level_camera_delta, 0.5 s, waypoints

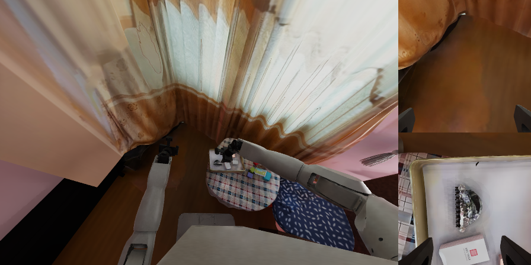R 179 828 371, -34 94 0, 3 1 100, 61. L -223 748 429, -6 65 76, 98 17 -6, 89. Base. Camera 966, 0 80 60, 100 0 0

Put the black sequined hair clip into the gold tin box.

R511484506501501500501 L500500500500500500501 B500500500
